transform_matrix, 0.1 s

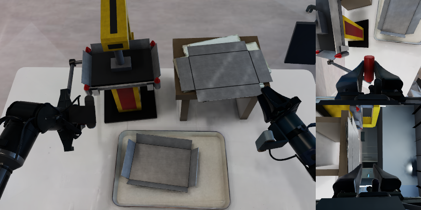R 367 -243 275, 88 47 -1, 1 -1 100, 28. L 309 245 220, 40 -11 -91, -91 -12 -38, 24. Camera -3 2 878, 49 4 -87, 3 -100 -3
right matrix: -0.467 0.011 0.884 0.367 0.884 -0.008 0.467 -0.243 0.012 1.000 -0.006 0.275; gripper: 0.028
left matrix: 0.068 -0.915 0.398 0.309 -0.986 -0.123 -0.115 0.245 0.154 -0.384 -0.910 0.220; gripper: 0.024

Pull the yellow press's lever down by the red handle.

right matrix: -0.467 0.010 0.884 0.366 0.884 -0.007 0.467 -0.243 0.011 1.000 -0.006 0.275
left matrix: 0.032 -0.831 0.555 0.328 -0.989 -0.105 -0.101 0.247 0.142 -0.546 -0.826 0.272; gripper: 0.040
